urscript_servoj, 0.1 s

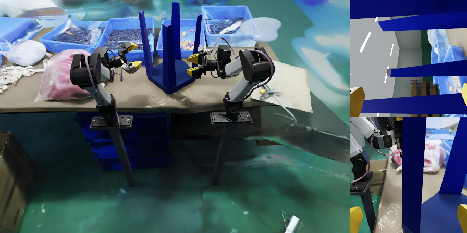R joints 14 65 16 44 -70 -7, 201 -101 904, 11 99 -3, 99 -11 4, 93. L joints 2 65 14 66 68 80, 246 166 947, 39 -92 10, 11 -6 -99, 94. Camera -757 -6 1520, 69 -1 -72, -3 -100 -1
servoj([0.2403, 1.1308, 0.2816, 0.7618, -1.2179, -0.1203]) # right
rq_move(3) # right
servoj([0.0388, 1.1295, 0.2499, 1.1518, 1.1918, 1.3892]) # left
rq_move(0) # left

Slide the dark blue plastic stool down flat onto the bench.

halt
